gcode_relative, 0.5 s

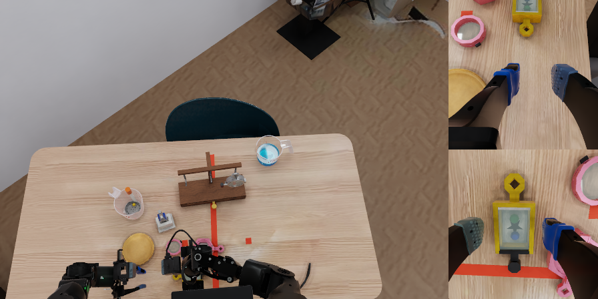R 173 87 47, -1 26 -97, 100 3 0, 59. L 160 221 73, 4 -79 -61, -100 -4 0, 33. Camera -29 -26 1299, 44 -2 -90, -6 -100 -1

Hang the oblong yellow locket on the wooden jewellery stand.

T1 G91 G1 X-0.4 Y4.9 Z-30.9 A-0.1 B0.2 C-0.2 S19.1
T2 G91 G1 X0.0 Y0.0 Z0.0 A0.0 B0.0 C0.0 S33.9
